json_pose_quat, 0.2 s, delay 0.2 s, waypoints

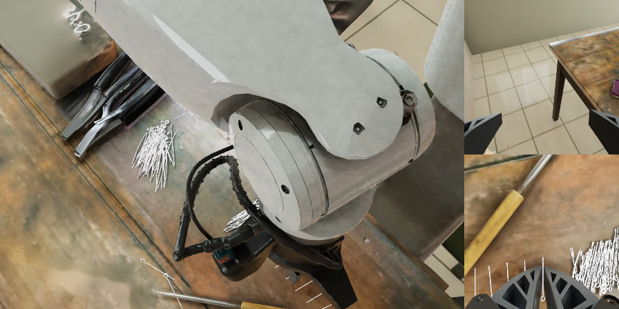R 205 -38 13, 0 0 -100, -20 -98 0, 1. L 254 423 289, 76 -30 -58, -37 -93 -1, 90. Camera 356 36 538, -30 -34 -89, -75 66 0
{"right": {"position": [0.205, -0.038, 0.013], "rotation": [0.000, -0.995, 0.100, 0.000], "gripper": 0.001}, "left": {"position": [0.254, 0.423, 0.289], "rotation": [0.084, 0.873, -0.168, 0.449], "gripper": 0.090}}

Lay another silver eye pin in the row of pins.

{"right": {"position": [0.204, -0.038, 0.012], "rotation": [0.001, -0.995, 0.101, 0.000], "gripper": 0.009}}
